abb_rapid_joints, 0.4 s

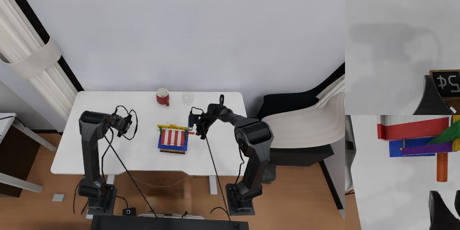R joints 17 108 -62 20 44 -79, 316 -143 186, 0 25 -97, 100 -10 -2, 20. L joints -8 128 -56 -75 -15 3, 413 283 70, 46 15 -88, 82 -46 35, 33. Camera -135 -16 1090, 52 1 -85, 1 -100 -1
T_ROB_R: MoveAbsJ [17.1,108.4,-62.3,20.1,44.0,-79.5], vmax, fine, tool0;
T_ROB_R: g_MoveTo 20.1;
T_ROB_L: MoveAbsJ [-8.3,128.0,-55.7,-75.0,-15.3,2.7], vmax, fine, tool0;
T_ROB_L: g_MoveTo 33.0;

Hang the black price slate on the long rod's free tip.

T_ROB_R: MoveAbsJ [16.8,112.7,-60.0,23.3,36.8,-84.3], vmax, fine, tool0;
T_ROB_R: g_MoveTo 10.6;
T_ROB_L: MoveAbsJ [-6.0,122.0,-53.7,-74.0,0.3,-5.7], vmax, fine, tool0;
T_ROB_L: g_MoveTo 0.0;
